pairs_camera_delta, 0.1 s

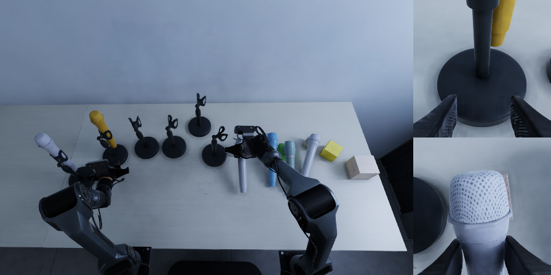R 149 63 963, -7 18 98, 100 4 6, 39. L -415 116 996, -16 -49 86, 98 -18 8, 48. Camera 967, -3 -48 -87

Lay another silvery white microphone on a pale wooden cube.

R: position x=+2 y=+11 z=+15 rotation rx=-1.0 ry=-1.9 rz=+1.0 grip=-39 | L: position x=+0 y=+0 z=+0 grip=+1
